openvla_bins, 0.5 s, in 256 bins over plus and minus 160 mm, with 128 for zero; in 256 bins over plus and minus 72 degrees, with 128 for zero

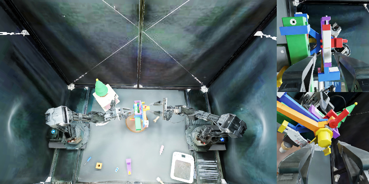R 87 111 1084, -99 -2 16, -2 -96 -29, 42. L -38 133 1082, 96 -27 11, -3 -47 -88, 32. Camera 1256, 2 -44 -90

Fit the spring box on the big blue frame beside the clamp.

139 128 127 128 128 128 170 117 132 129 129 128 127 131
